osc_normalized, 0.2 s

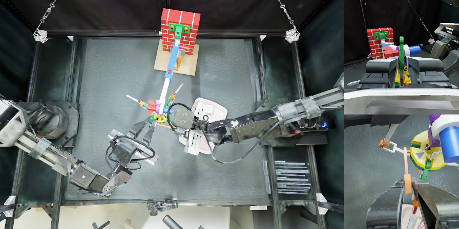R -51 -24 216, 17 70 -69, 97 -24 0, 7. L -39 46 270, 85 -52 -11, -52 -85 0, 7. Camera -165 -10 877, 23 -1 -97, -1 -100 1

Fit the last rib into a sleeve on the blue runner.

[0.000, 0.000, 0.000, 0.000, 0.000, 0.000, 1.00, -0.011, 0.006, -0.028, 0.000, 0.000, 0.000, 1.00]
